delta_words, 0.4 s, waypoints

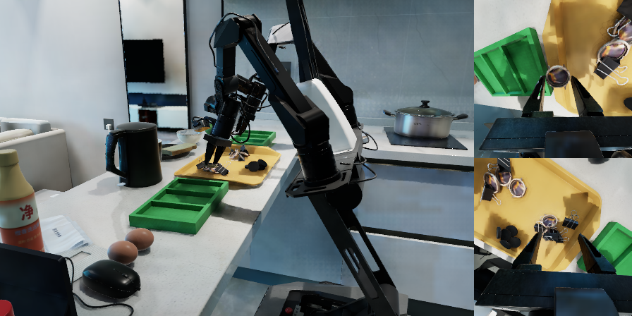R 11 282 1340, -40 91 -11, -16 5 99, 65. L -81 317 1038, -33 93 -13, 46 28 84, 44. Camera 389, 0 28 96, 100 0 0

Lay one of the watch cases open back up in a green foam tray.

R left 5 down 9 near 7 cw 3 tipright 5 close 1 L left 11 down 3 near 51 tipaway 1 cw 4 tipright 3 close 11
